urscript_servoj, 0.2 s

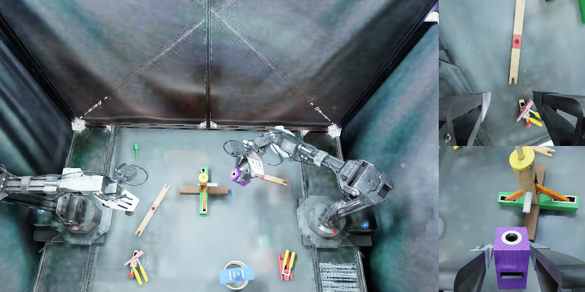R joints -41 -4 23 39 65 -61, 136 -119 181, -35 50 -79, 94 19 -29, 35. L joints 3 -35 40 0 76 -68, -2 272 192, -1 -14 -99, -36 -92 13, 50. Camera -253 -18 1228, 43 -3 -90, 1 -100 3
servoj([-0.7129, -0.0741, 0.4052, 0.6866, 1.1352, -1.0709]) # right
rq_move(108) # right
servoj([0.0536, -0.6083, 0.6922, 0.0055, 1.3332, -1.1792]) # left
rq_move(48) # left

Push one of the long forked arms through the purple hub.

servoj([-0.7349, -0.0353, 0.3378, 0.8632, 1.1764, -1.2684]) # right
rq_move(255) # right
rq_move(46) # left
